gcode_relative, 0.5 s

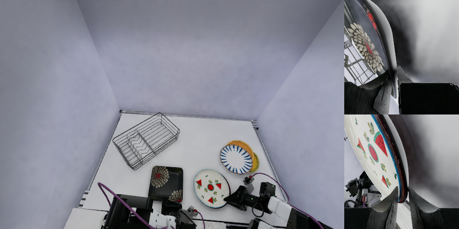R 146 -220 33, 38 72 -58, -29 -51 -81, 15. L 122 113 17, 76 3 -65, -65 1 -76, 7. Camera -55 75 896, 68 4 -73, 7 -100 1

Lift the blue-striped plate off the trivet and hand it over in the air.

T1 G91 G1 X-1.8 Y-17.7 Z9.4 A-1.7 B-2.3 C0.6 S29.0
T2 G91 G1 X7.9 Y3.6 Z35.4 A1.7 B-9.5 C-1.1 S19.0
